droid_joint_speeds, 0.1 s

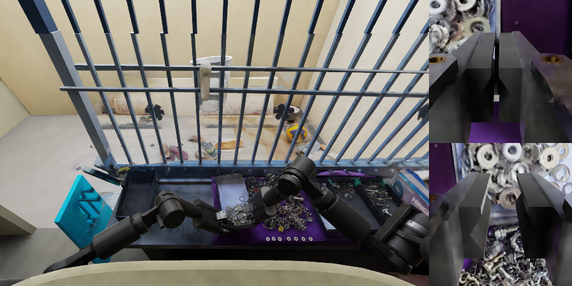R joints -57 78 45 -94 28 93 -48, 475 -148 78, 23 15 -96, 97 8 25, 16. L joints -104 -101 147 -78 -24 59 29, 441 -71 43, 9 -64 -77, -99 -13 0, 3. Torso joints 185. Base. Camera 118 -1 812, 73 -1 -68, 0 -100 0

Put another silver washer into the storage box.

[0.07, -0.05, 0.11, -0.01, 0.25, 0.74, 0.23, 0.74, 0.00, 0.00, 0.00, 0.00, 0.00, 0.00, 0.00, 1.00, 0.000, 0.000, 0.000, 0.00]
